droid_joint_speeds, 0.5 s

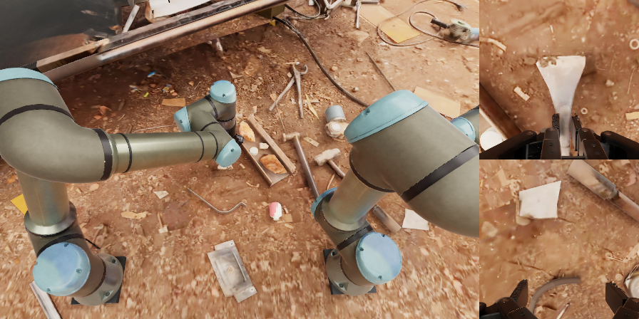R joints 26 -97 125 -119 -90 -40, 298 -695 154, 1 0 -100, 39 92 1, 88. L joints 35 -65 102 -127 -90 -46, 446 -10 68, 0 1 -100, 16 99 1, 16. Camera -126 -39 936, 52 -2 -86, -3 -100 0

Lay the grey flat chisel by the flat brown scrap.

[0.00, 0.00, 0.00, 0.00, 0.00, 0.00, 0.00, -0.04, -0.10, 0.10, 0.01, 0.00, 0.08, 1.00]
